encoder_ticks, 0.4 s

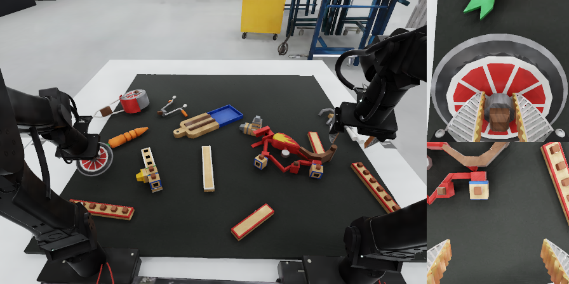R joints -4 71 67 -71 2 8, 242 -313 203, 24 -6 -97, -23 -97 0, 70. L joints 23 76 39 -26 7 16, 280 386 90, 46 8 -89, 10 -99 -4, 22. Camera -195 -3 566, 75 4 -66, 4 -100 -1
2001,2859,2807,1242,2070,2134,70,2310,2910,2494,1756,2126,2233,22

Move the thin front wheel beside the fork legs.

2001,2859,2807,1242,2070,2134,70,2192,3068,2695,1570,2083,2491,0
